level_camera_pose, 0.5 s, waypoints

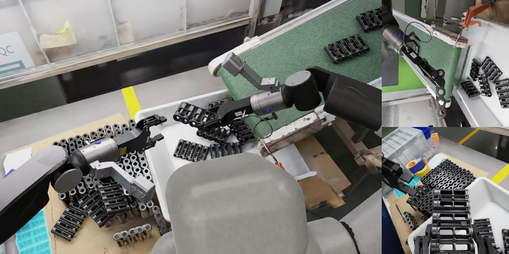R 41 721 528, -82 56 9, 30 30 91, 65. L -78 696 477, 69 35 63, -22 93 -28, 47. Camera 1037, 0 82 57, 100 0 0
R510680382418556509530530591065 L480674369569535563478593472047

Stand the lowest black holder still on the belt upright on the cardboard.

R504681376415553504525534591050 L480674369569535563479593471048
